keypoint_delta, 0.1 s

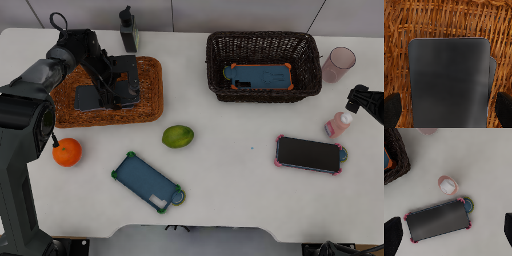R 390 674 286, 7 95 31, 91 7 -41, 99. L -198 857 426, 15 99 -2, 19 -5 -98, 91. Camera 907, 1 94 35, 100 -1 0

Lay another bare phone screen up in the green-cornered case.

R500500500495500501504501498 L504507500503499494501501502
